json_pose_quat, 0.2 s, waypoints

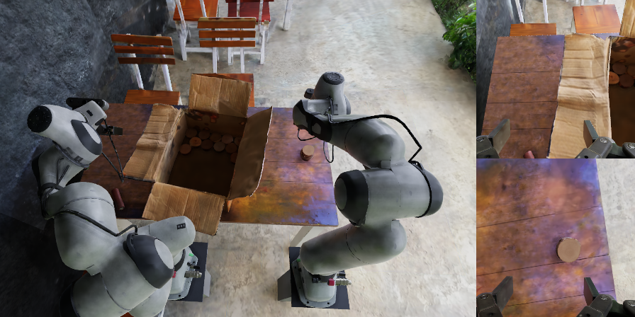R 529 -259 237, 10 -2 -99, -16 -99 0, 83. L 379 526 389, 49 -1 -87, -2 -100 0, 87. Camera -188 20 1242, 49 2 -87, 5 -100 0
{"right": {"position": [0.529, -0.259, 0.237], "rotation": [0.004, 0.995, -0.079, 0.053], "gripper": 0.083}, "left": {"position": [0.379, 0.526, 0.389], "rotation": [0.003, 0.967, -0.011, 0.255], "gripper": 0.087}}

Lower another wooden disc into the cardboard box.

{"right": {"position": [0.530, -0.279, 0.197], "rotation": [0.006, 0.994, -0.086, 0.063], "gripper": 0.084}, "left": {"position": [0.380, 0.526, 0.390], "rotation": [0.001, 0.967, -0.010, 0.255], "gripper": 0.088}}
